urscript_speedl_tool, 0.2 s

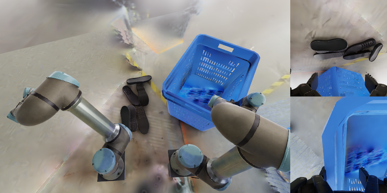R 618 982 502, 21 92 32, -84 0 54, 63. L -521 1040 586, 70 69 19, -14 -12 98, 87. Camera 1458, -1 85 52, 100 1 0

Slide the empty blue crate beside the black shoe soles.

speedl(in_tool([0.016, 0.042, -0.007, 0.01, 0.00, 0.05]), a=5) # right
rq_move(75) # right
speedl(in_tool([0.000, 0.000, 0.000, 0.00, 0.00, 0.00]), a=5) # left
rq_move(1) # left
